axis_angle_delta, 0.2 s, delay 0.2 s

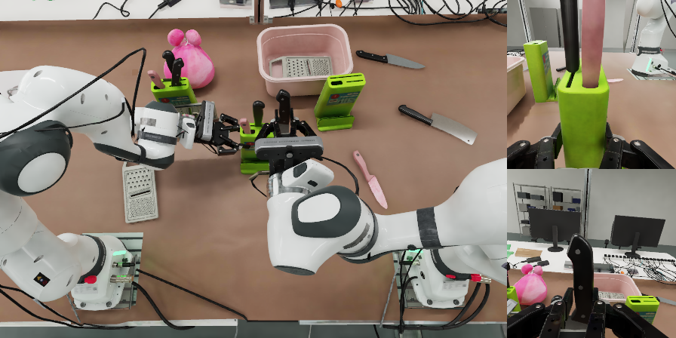R 294 -40 413, 97 -1 -25, 1 -100 7, 26. L 361 57 134, -3 -94 -34, -100 3 0, 49. Camera -45 29 1035, 32 1 -95, -1 -100 -1

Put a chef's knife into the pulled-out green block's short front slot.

right position: 1.0 2.2 1.0; rotation: 0.57 -0.78 -0.25 5.7; gripper: 0.0
left position: 0.0 0.0 0.0; rotation: -0.58 0.14 0.80 0.1; gripper: 0.9
